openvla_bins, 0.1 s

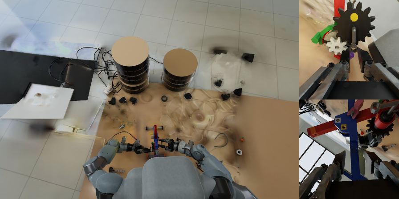R 67 319 1260, -88 -9 47, 3 97 24, 39. L 4 416 1374, 98 18 9, 2 38 -92, 16. Camera 1517, 0 -40 -92

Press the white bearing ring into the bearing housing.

131 128 127 127 129 128 155 128 128 128 128 128 129 0
